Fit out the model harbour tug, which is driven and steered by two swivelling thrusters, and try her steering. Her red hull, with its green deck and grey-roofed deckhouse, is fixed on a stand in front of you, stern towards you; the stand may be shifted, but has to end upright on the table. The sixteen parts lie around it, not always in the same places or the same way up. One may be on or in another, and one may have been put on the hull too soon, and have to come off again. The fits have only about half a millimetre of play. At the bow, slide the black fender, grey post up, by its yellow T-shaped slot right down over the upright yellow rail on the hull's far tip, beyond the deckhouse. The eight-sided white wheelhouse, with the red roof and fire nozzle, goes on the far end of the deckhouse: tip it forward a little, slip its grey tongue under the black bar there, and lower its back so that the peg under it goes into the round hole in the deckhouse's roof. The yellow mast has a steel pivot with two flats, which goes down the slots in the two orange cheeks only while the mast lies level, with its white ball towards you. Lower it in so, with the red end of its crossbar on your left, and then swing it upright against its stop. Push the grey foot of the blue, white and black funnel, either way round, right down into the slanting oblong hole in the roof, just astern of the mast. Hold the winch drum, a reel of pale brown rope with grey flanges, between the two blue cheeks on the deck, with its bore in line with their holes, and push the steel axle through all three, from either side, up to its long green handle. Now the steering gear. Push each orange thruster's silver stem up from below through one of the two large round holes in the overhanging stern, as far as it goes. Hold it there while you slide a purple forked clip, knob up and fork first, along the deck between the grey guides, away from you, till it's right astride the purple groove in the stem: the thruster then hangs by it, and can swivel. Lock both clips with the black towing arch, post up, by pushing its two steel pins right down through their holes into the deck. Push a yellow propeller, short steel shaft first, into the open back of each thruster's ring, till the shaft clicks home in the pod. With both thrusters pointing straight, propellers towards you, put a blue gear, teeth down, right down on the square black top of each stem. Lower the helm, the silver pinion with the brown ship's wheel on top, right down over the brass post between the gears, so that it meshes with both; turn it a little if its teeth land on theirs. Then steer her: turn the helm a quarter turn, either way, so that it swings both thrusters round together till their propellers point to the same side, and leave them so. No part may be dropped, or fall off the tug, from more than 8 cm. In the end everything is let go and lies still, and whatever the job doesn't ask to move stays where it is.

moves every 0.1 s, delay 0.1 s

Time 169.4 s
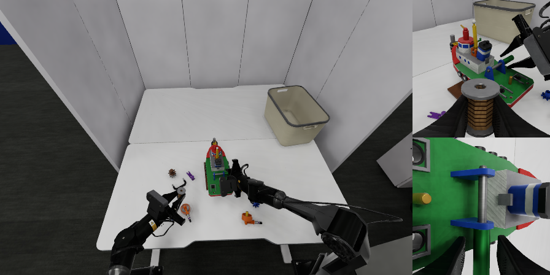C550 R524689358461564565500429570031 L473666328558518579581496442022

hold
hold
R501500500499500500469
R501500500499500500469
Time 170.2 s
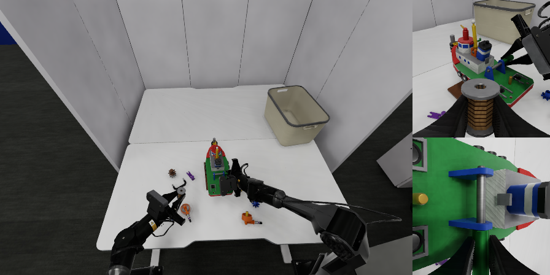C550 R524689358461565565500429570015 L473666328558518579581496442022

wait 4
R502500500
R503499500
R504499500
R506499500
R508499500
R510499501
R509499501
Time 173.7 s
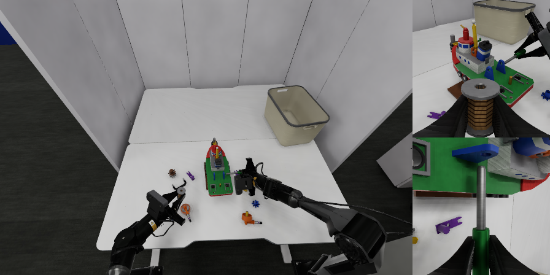C550 R540690360462566565499429571015 L473666328558518579581496442022

R500496500
R499496500
R499497500
hold
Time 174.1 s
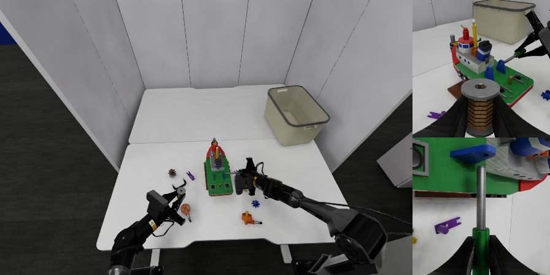C550 R540690360461565565499429571015 L473666328558518579581496442022

hold
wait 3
R508502501499502500490
R516504503499503499490
R537514507494510498490
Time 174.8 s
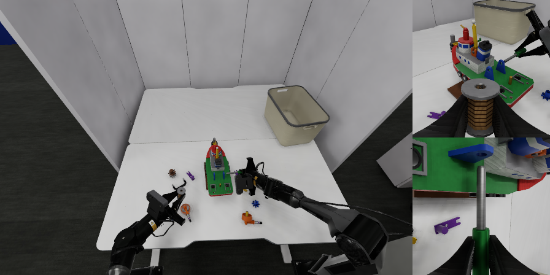C550 R541690360461565565501429571015 L473666328558518579581496442022

R554523510490515497490
R568532507485521496490
R576538502481525496490
R579543492476527498490
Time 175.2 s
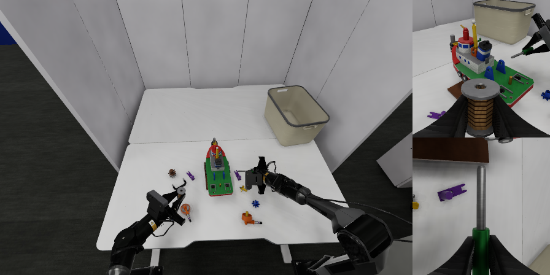C550 R554694363471570565510435575015 L473666328558518579581496442022

R578546484474528499490
R574547472471528503490
R570547464469529507490
R561544455468528512490
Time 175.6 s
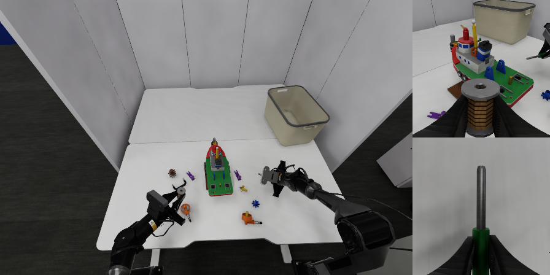C550 R583707360491587549540458582015 L473666328558518579581496442022

R551542449468528517490
R533539455474523518490
R519537464480518517490
R507534478488509511490
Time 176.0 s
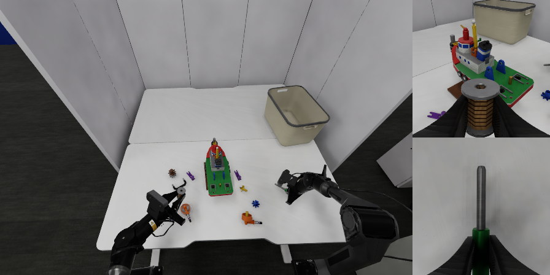C550 R601719347488596525569490572015 L473666328558518579581496442022

R500531487493504506490
R498523493496500502490
R498516496
R498510497
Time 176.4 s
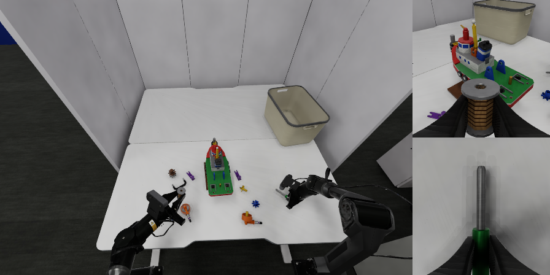C550 R602727344482596520573499568015 L473666328558518579581496442022

R498508496
R498506496497499501490
R498506495497499501490
R498505495497499501490
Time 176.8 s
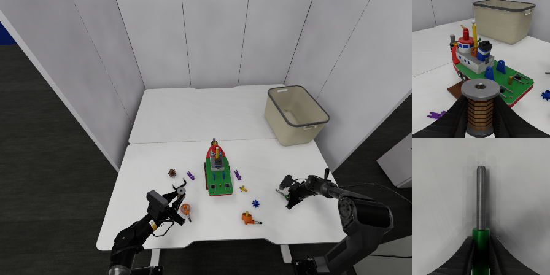C550 R602728344483596520573499568015 L473666328558518579581496442022

R498505495
R498504496
R499503497
R499501498
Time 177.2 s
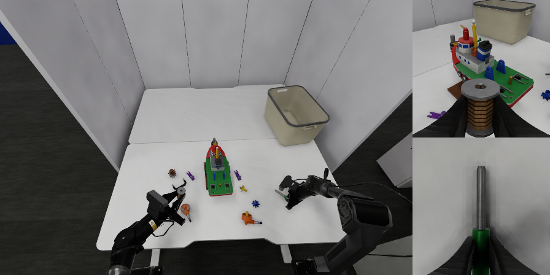C550 R602729343482597519573500568015 L473666328558518579581496442022

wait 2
R499500499500500500527 L499494509504500505490
R499500499500500500527 L498488519507499510490
R499500499500500500520 L499476541515497522490
L500471558519495531490
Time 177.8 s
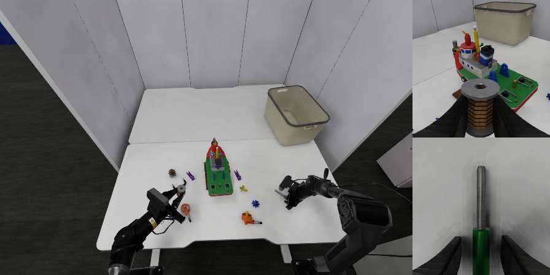C550 R602729343482597519573500568039 L474662330557517580581505441022

R500495499 L510475566518495540490
R501490498 L519482566515495544490
R502478497 L536498551507500547490
R503468498 L537506537504501542490
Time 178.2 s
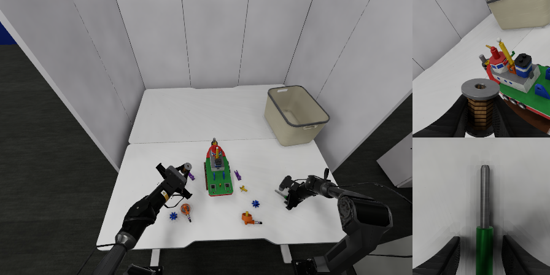C550 R602729343482597518573501569040 L479654348548521585573543447022

R504473501 L533512520498503534490
R505477501500508501500 L541520505493508535490
R505479499499514504500 L554529494489513539490
R505484496496526508500 L556536493486509539490
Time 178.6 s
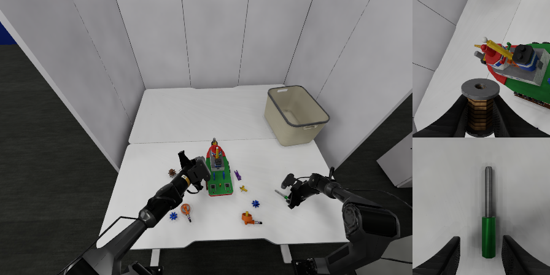C550 R602722341480597517574503568040 L493656358539538584547570446022

R504490495495534510500 L549540497484502537490
R502496495493542513500 L532538506487489530490
R501500495492545514500 L519535512491481524490
R501501493490546515500 L508532510497482515490
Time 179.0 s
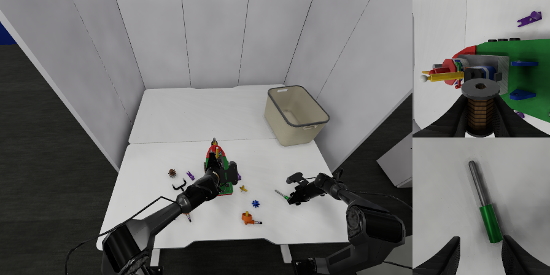C550 R603719338476596518592517534040 L513671359519566572514571431022

R500501493490545515500 L501528507500488509490
R500500494489545515500 L499519504502494505490
R500500495489545515500 L499512503502497502490
R501500496488545515500 L499506501
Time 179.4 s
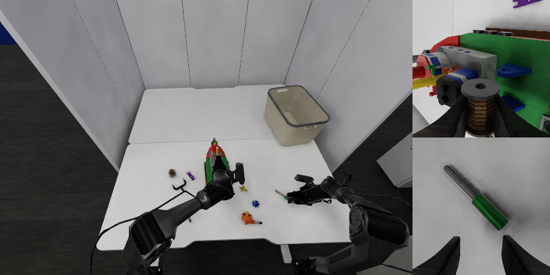C550 R603720335471594520593533484040 L515681361503569572516571431022

R501500497488545515500 L499504500
R501499498487544516500 L500502499
R501499498487544516500 L500502499
R501498499487544517500 L500502499
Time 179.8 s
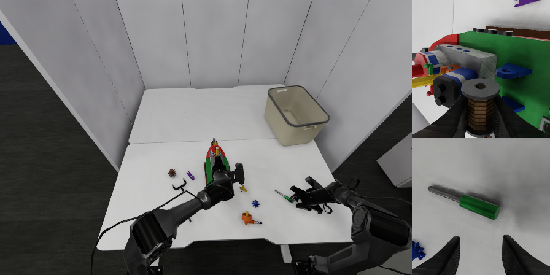C550 R603720333467592522571540443040 L514682361502569572517571432022

R501499499486544517500
R502498499486543518500
R503498500486543519500
R504498500486543519500
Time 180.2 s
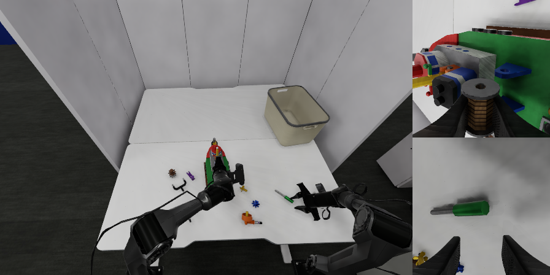C550 R603720332462588527522537410040 L514682361502569573516572432022

R504498501486542520500
R505498502486542520500
R505497502485542521500
R506497502486540521500
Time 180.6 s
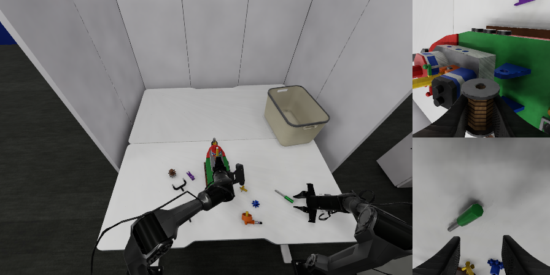C550 R604719333458584533471522407040 L514682361502568573516572432022

R507497502486539522500
R505498502489531518500
R504498501492523514500
R501499500495513508500
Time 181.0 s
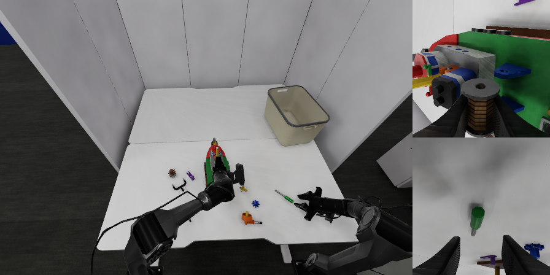C550 R605717334456581539437503423040 L514682361502568573516572432022

R500500499497506504500
R499500499498503502500
hold
R497505501
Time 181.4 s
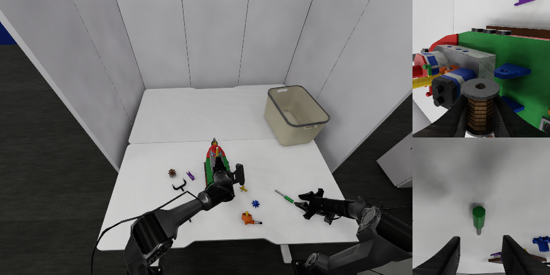C550 R606717334455580541429496430040 L514682361502568573516572432022

R496510504500500501500
R495517506
R495520507
R495519507
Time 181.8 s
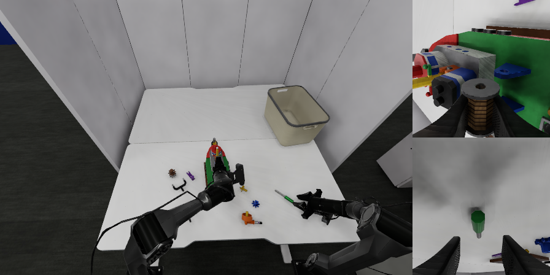C550 R605720336454579541428494431040 L514682361502568573516572432022

R497513505
R497511503
R498510502
R498511502
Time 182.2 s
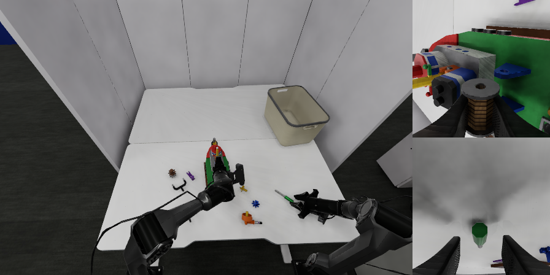C550 R603724337454579541428494431040 L514682361502568573516572432022

R498511502
R498508502
R498508501
R498509501
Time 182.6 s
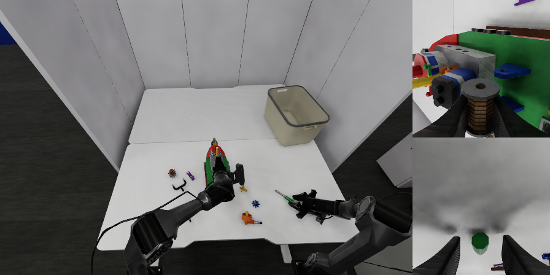C550 R603727338454579541428494431040 L514682361502568573516572432022

R498507500
R499505500
R499504499
R499504498
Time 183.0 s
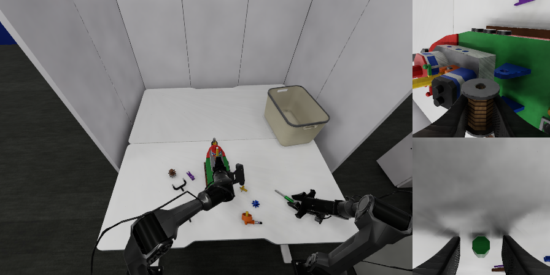C550 R602728339454579542428495431040 L514682361502568573516572432022

R500504498
R500504498
R500504498
R500504498
R499500499500500500460
R499496500500501501460
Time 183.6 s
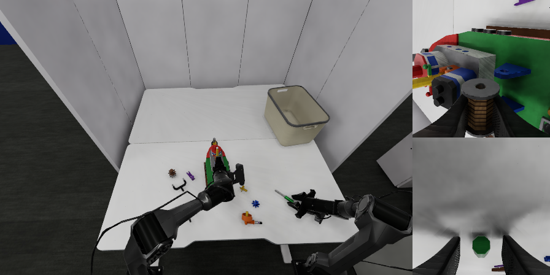C550 R602728339454578542428495431040 L514682361502568573516572432022

R500497500500501500474
R500498500500501500486
R501498500500500500486
R500498500500500500486
R501498500
R501498500
R500498500
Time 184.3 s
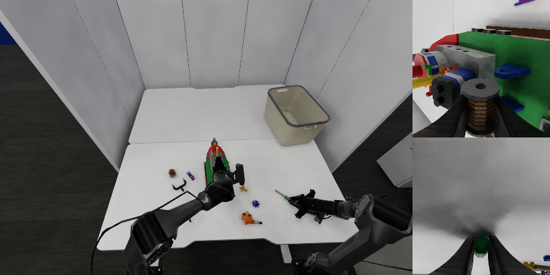C550 R602728339454578542428494431015 L514682361502568573516572432022

R501498501
R501498501
hold
hold
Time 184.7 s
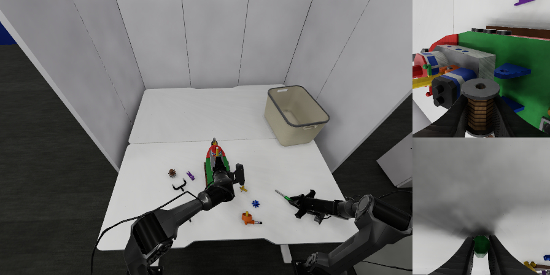C550 R602728338454578541428494431015 L514682361502568573516572432022

hold
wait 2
R500493501
R499487500
R496476504502498500490
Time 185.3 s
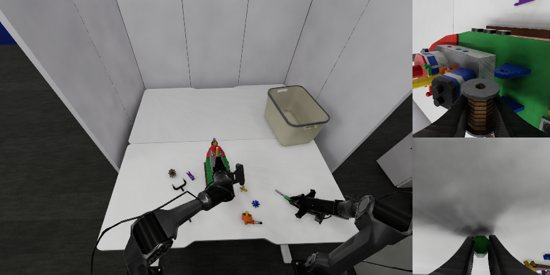C550 R602727338454579542428494431015 L514682361502568573516572432022

R492467508503495499490
R476461520508486497490
R462460530512478495490
R447460536516472495490
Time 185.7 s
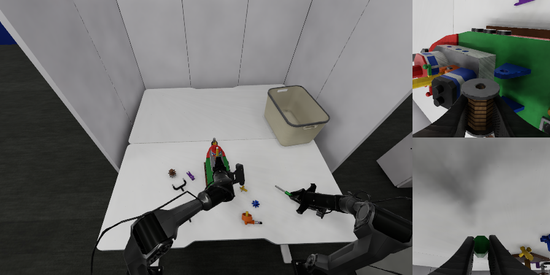C550 R599717342453578542434501425015 L514682361502568573516572432022

R438460537518470495490
R431460531519470495490
R428460525520469496490
R426460517520470497490
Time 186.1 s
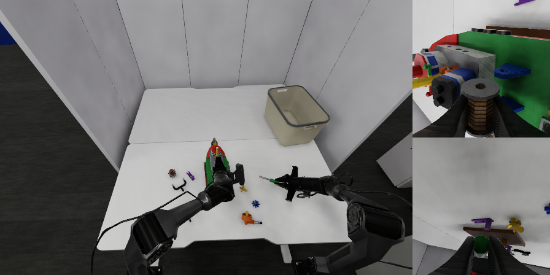C550 R583707352446574540457517411015 L514682361502568573516572432022

R425459512519471498490
R431464506517476499490
R436468502515480500490
R450480499510487500490
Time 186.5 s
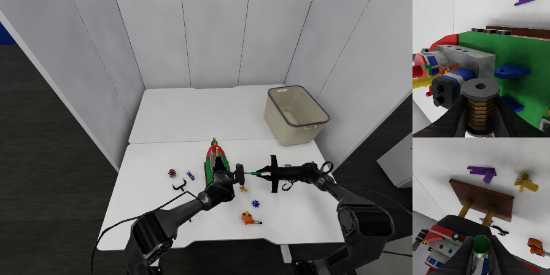C550 R557694357435568535491538408015 L514682361502568573516572432022

R460487500506493501490
R474493502503498501490
R482496504
R490498505
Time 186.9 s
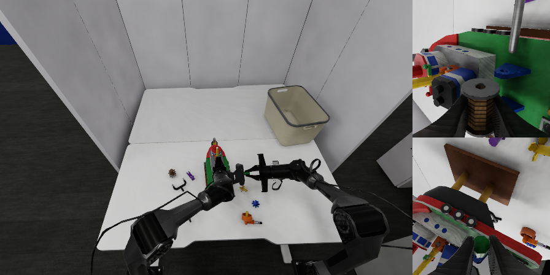C550 R545691355431566531501544410015 L514682361502568573516572432022

R495498506
R498499506
R499499506
R499499506
R499499505
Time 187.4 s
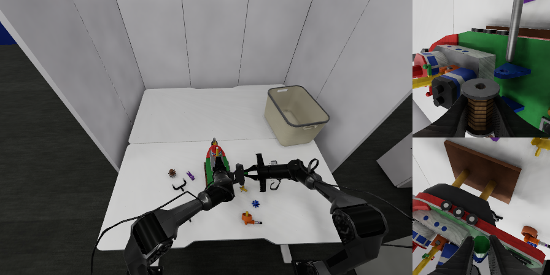C550 R544690355431566532500544410015 L514682361502568573516572432022

R499499504
R499500503
hold
hold
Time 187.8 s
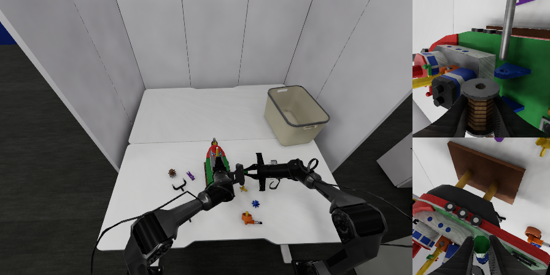C550 R543690356431565533499544410015 L514682361502568573516572432022

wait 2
L500501501
L500503501500500501490
L500504501
L500505501
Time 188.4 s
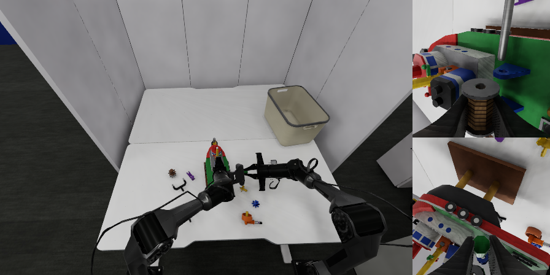C550 R543690356431565533499544410015 L514682361502569573516572432022

L500504501499500501490
L500503500
L500503501
L501503501
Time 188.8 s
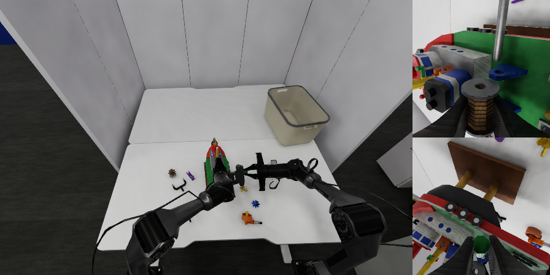C550 R543690356431565533499544410015 L514684361501569572514571432022

L501502501
hold
hold
hold
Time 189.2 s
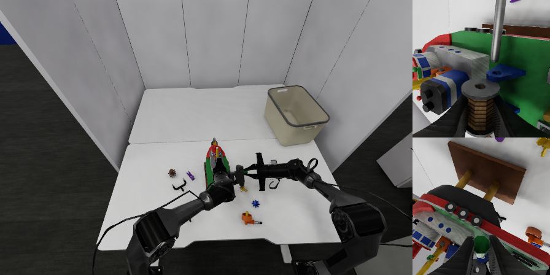C550 R543690356431565533499544410015 L514685361500569572514571431022

hold
L500502501500500500490
L499504501499500501490
L500506501
L500508501499499502490
L500508501
L500508501
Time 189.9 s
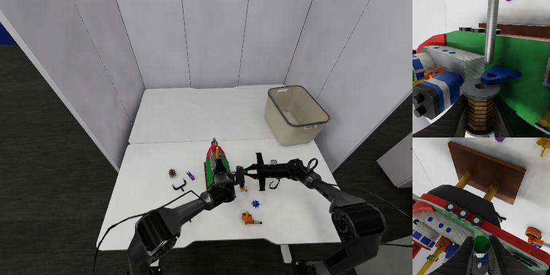C550 R543690356431565533499544410015 L514687361499570571513571430022

L501506501
L501505501
L500505501
L500504500
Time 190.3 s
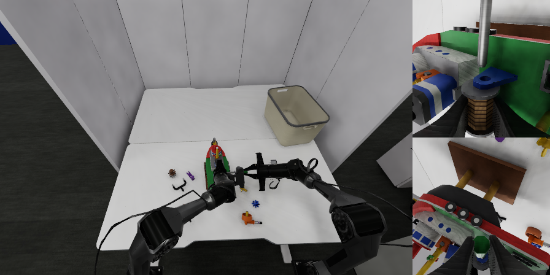C550 R543690356431565533499544410015 L514689362498570571514570430022

L500503500
hold
hold
hold
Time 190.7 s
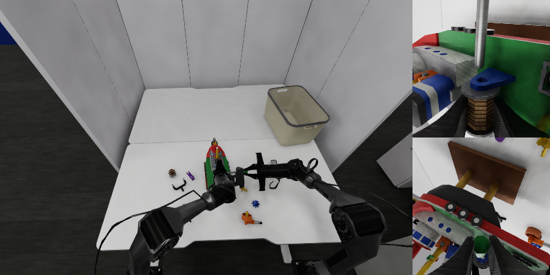C550 R543690356431565533499544410015 L514690362498570571514571430022

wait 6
R500500499
R500500498
R498500497
R497501497500499500490
R496501498
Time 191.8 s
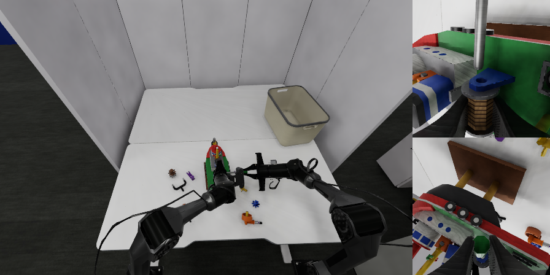C550 R543690356431565533499544410015 L514690362498570571513571431022

R497501499
R498501499
hold
hold
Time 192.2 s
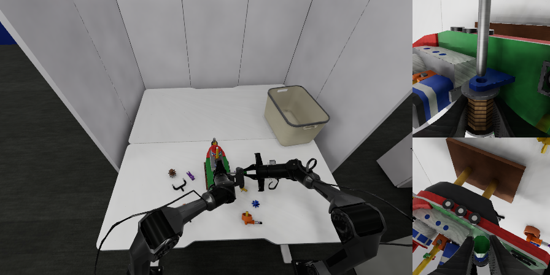C550 R542690356431565532500545410015 L514690362498570571513571431022

hold
R500502500
R499502500
R499502500
R499502499
R498501499499499500490
R498501499
R497501500
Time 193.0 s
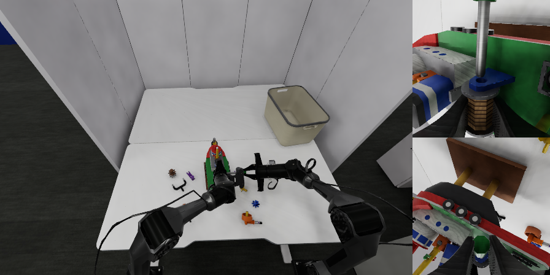C550 R542690356431565533500545410015 L514690362498570571513571431022

R496500500500498500490
R497499500
R498499499
hold
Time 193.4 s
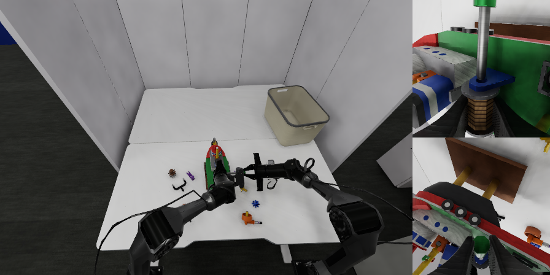C550 R541691356431565532500544410015 L514690362498570571513571431022

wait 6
R498499498
R497498497
R497498497
R496499498
R494499498500498500490
R492499498
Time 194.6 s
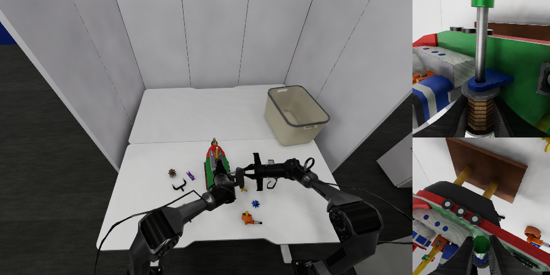C550 R541691356431565532501545411015 L514690361498570571513571430022

R489499498
R487500498500498500490
R500500500500500500490
R500500500
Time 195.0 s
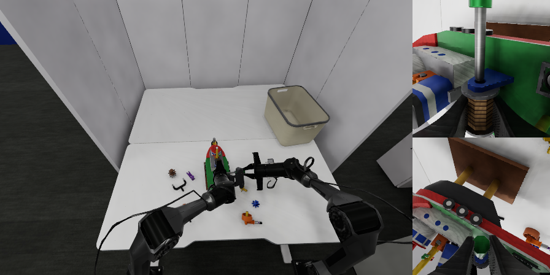C550 R540690357431566532503546411015 L514690361498570571513571430022

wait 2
R499500499
R500499498
R499500498
R498500498
R498500498
R498500498
R497500498499500500490
R496500498
R495500499500499500490
R494500499
